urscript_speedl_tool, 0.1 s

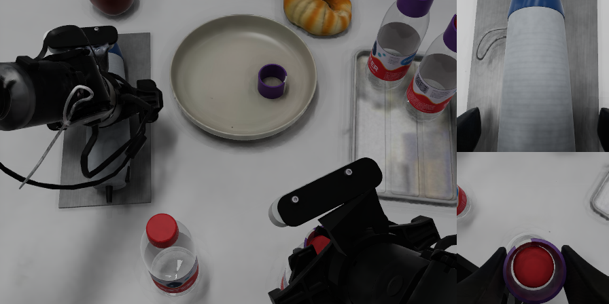R 89 507 157, -18 87 46, 90 -5 44, 40. L -163 654 399, -6 89 45, 99 2 11, 87. Camera 688, 0 89 45, 100 0 0

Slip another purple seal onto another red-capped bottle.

speedl(in_tool([-0.008, -0.002, 0.021, 0.00, 0.00, 0.00]), a=5) # right
rq_move(165) # right
speedl(in_tool([0.000, 0.000, 0.000, 0.00, 0.00, 0.00]), a=5) # left
rq_move(31) # left
